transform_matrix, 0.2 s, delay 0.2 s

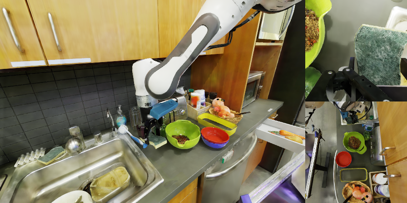R 413 397 276, -7 -4 -100, -38 92 -1, 72. Camera -16 584 630, 85 -39 -35, -44 -90 -6
matrix: -0.922 -0.383 -0.066 0.413 -0.381 0.924 -0.037 0.397 0.075 -0.009 -0.997 0.276; gripper: 0.072

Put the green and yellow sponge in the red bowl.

matrix: -0.914 -0.393 -0.102 0.405 -0.390 0.920 -0.046 0.366 0.112 -0.002 -0.994 0.284; gripper: 0.032
